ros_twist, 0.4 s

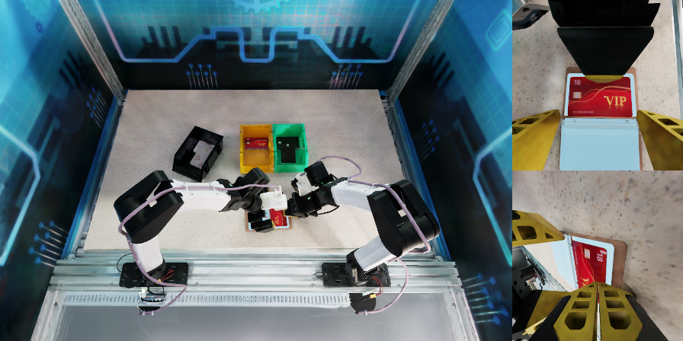R 197 -104 18, -4 64 -77, 7 -76 -64, 0. L 198 -50 27, 5 -57 -82, -100 -8 -1, 91. Camera -172 2 942, 50 0 -87, 0 -100 1

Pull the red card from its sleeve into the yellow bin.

right_twist: {linear: {x: -0.001, y: 0.004, z: 0.006}, angular: {x: 0.00, y: 0.02, z: 0.00}}
right_gripper: {position: 0.000}
left_twist: {linear: {x: 0.000, y: 0.000, z: -0.001}, angular: {x: 0.01, y: 0.00, z: 0.00}}
left_gripper: {position: 0.091}
